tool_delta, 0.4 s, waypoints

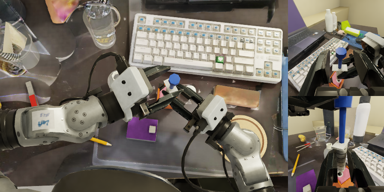R 53 605 154, -78 -3 63, 63 1 78, 18. L 47 529 151, 87 19 45, 45 -1 -89, 41. Camera 729, 0 97 23, 100 0 0

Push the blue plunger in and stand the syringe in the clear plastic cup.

R500498502501500499482 L501500500500500501501
